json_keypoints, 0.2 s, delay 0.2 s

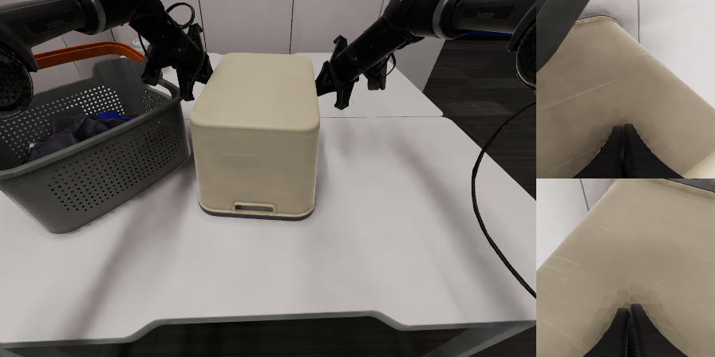R 544 -148 169, 44 48 -75, -88 10 -46, 0. L 567 89 178, 47 -40 -78, 84 -7 54, 0. Camera -7 -17 424, 72 -3 -69, -3 -100 1
{"right": {"points": [490.4, -206.1, 259.1, 552.6, -149.1, 173.2, 534.9, -147.1, 164.1]}, "left": {"points": [510.1, 136.9, 272.2, 575.3, 87.9, 183.6, 558.6, 89.2, 172.8]}}

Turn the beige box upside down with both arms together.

{"right": {"points": [487.3, -182.9, 256.3, 546.3, -121.1, 171.4, 528.4, -119.6, 162.5]}, "left": {"points": [502.0, 115.5, 264.5, 562.2, 62.5, 174.7, 544.8, 64.2, 164.3]}}
